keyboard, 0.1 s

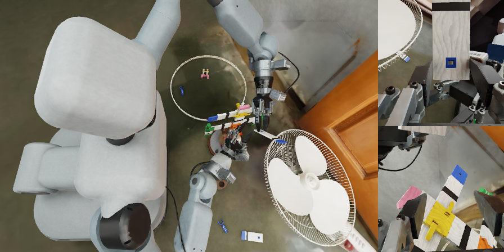R 240 813 322, 64 1 77, 54 71 -45, 57. L 269 737 289, -3 40 -91, -77 -59 -24, 41. Camera 1290, 0 93 38, 100 0 0

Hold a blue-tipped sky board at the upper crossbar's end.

R> d2 r3 s2 k2 e2 l3 L> x41
